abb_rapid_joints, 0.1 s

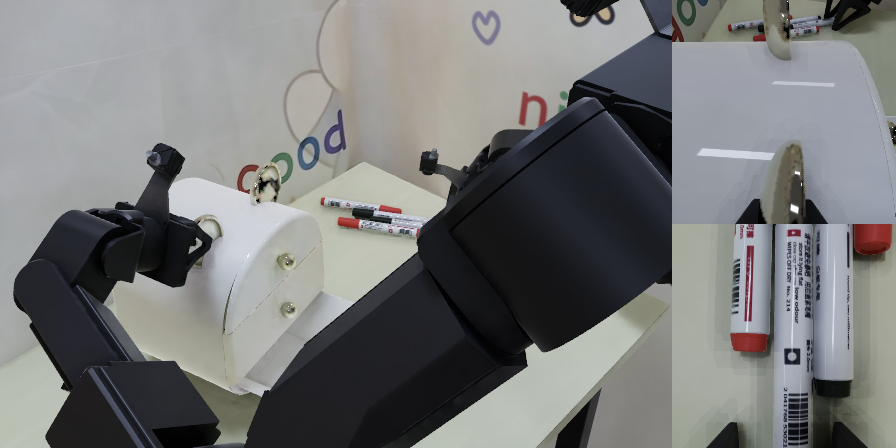R joints -17 20 -13 -65 -11 50 56, 461 -340 14, 41 24 -88, 50 -86 0, 39. L joints 34 -28 -19 75 62 -67 -60, 469 142 241, 17 -85 -50, -98 -20 1, 17. Camera -187 604 814, 56 -59 -57, -73 -69 0
T_ROB_R: MoveAbsJ [-16.7,20.0,-13.1,-64.6,-10.6,49.6,55.6], vmax, fine, tool0;
T_ROB_R: g_MoveTo 38.6;
T_ROB_L: MoveAbsJ [34.2,-28.4,-19.3,74.6,62.3,-66.9,-59.6], vmax, fine, tool0;
T_ROB_L: g_MoveTo 16.9;

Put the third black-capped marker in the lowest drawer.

T_ROB_R: MoveAbsJ [-16.7,20.1,-12.7,-64.2,-9.9,49.2,55.3], vmax, fine, tool0;
T_ROB_R: g_MoveTo 5.9;
T_ROB_L: g_MoveTo 6.5;
